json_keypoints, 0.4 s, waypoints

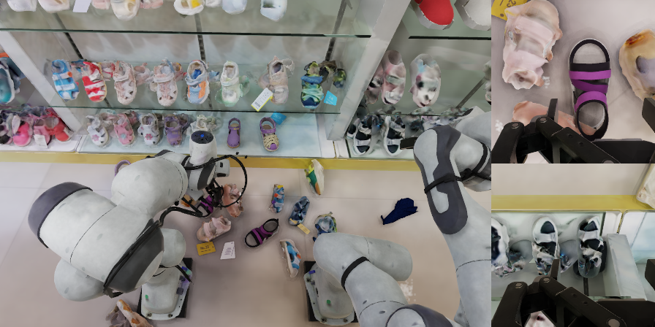R 332 -524 415, 48 0 -88, 0 100 0, 88. L 286 174 129, -8 7 -99, 68 73 -1, 87. Camera -192 9 1108, 54 1 -84, 3 -100 0
{"right": {"points": [274.5, -524.0, 519.7, 332.1, -578.5, 414.6, 332.4, -470.1, 414.4]}, "left": {"points": [295.9, 165.8, 248.5, 322.9, 212.9, 128.8, 249.5, 134.5, 129.6]}}

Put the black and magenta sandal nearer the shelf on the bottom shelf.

{"right": {"points": [274.6, -523.7, 519.7, 332.2, -578.3, 414.7, 332.5, -469.9, 414.4]}, "left": {"points": [294.7, 166.0, 164.8, 321.1, 210.3, 45.3, 249.7, 138.9, 45.7]}}
